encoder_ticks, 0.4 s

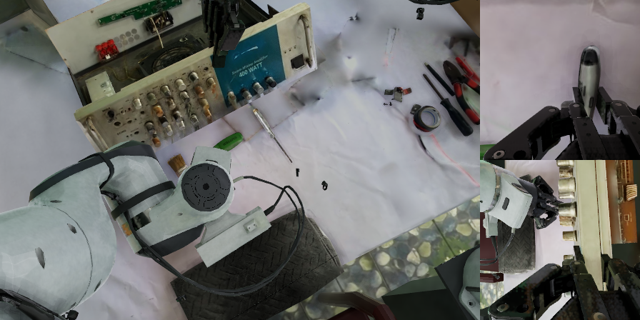R joints 0 41 29 -72 14 92 116, 566 -38 260, -45 38 -81, 88 2 -48, 19. L joints -1 26 -31 -138 60 158 -96, 396 85 17, 17 2 -99, -14 99 0, 20. Camera 168 108 974, 28 -14 -95, -43 -90 0
2046,2510,2383,1229,2206,3098,3367,19,2032,2339,1690,483,2726,3848,960,20

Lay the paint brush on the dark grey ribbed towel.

2044,2505,2388,1236,2215,3085,3372,0,2081,2216,1592,398,2579,3843,1035,0
